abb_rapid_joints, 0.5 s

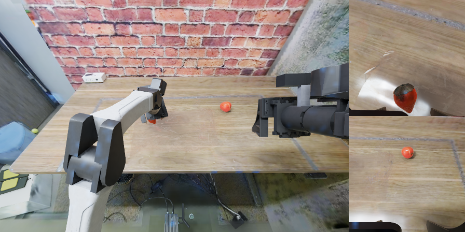R joints 0 72 71 -42 0 -1, 334 -252 215, 73 -1 -68, 0 -100 2, 73. L joints -16 136 118 -41 -21 -30, 540 136 41, 55 22 -80, 34 -94 -3, 74. Camera 83 34 546, 69 0 -72, -2 -100 -1
T_ROB_R: MoveAbsJ [-0.1,72.1,70.8,-41.6,0.3,-0.8], vmax, fine, tool0;
T_ROB_R: g_MoveTo 73.4;
T_ROB_L: MoveAbsJ [-16.4,136.5,117.7,-41.1,-21.4,-29.7], vmax, fine, tool0;
T_ROB_L: g_MoveTo 73.6;

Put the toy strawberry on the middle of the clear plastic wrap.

T_ROB_R: g_MoveTo 74.0;
T_ROB_L: MoveAbsJ [-14.7,139.7,120.3,-39.1,-20.0,-27.9], vmax, fine, tool0;
